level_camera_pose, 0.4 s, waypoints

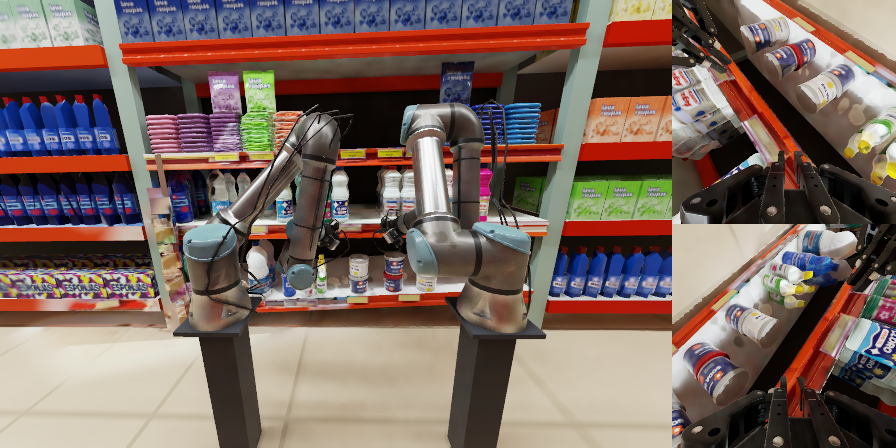R 201 306 1008, -30 45 84, -56 -80 23, 16. L -11 303 1013, 39 32 86, -60 80 -3, 15. Camera 277, -1 25 97, 100 2 0
R550576502470545584444420523016 L497576503539532586440580497015

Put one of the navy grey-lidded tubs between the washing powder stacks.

R563605507468529590477405522015 L528605510531521593470595489015
